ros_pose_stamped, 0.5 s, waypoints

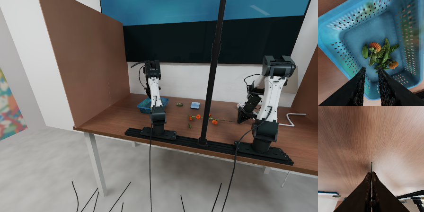R 302 -245 21, -4 31 -95, -99 -11 1, 1. L 422 427 93, 3 -10 -99, -47 -88 7, 28. Camera -597 77 459, 89 25 -38, 27 -96 0
right_pose: {position: {x: 0.3016, y: -0.2446, z: 0.0211}, orientation: {x: -0.737, y: 0.657, z: 0.121, w: 0.104}}
right_gripper: {position: 0.0006}
left_pose: {position: {x: 0.4216, y: 0.4269, z: 0.0931}, orientation: {x: 0.969, y: -0.243, z: 0.028, w: 0.044}}
left_gripper: {position: 0.0282}

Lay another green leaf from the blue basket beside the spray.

right_pose: {position: {x: 0.3017, y: -0.2446, z: 0.0211}, orientation: {x: -0.736, y: 0.657, z: 0.121, w: 0.104}}
right_gripper: {position: 0.0004}
left_pose: {position: {x: 0.4426, y: 0.4353, z: 0.0528}, orientation: {x: 0.957, y: -0.284, z: 0.043, w: 0.050}}
left_gripper: {position: 0.0295}
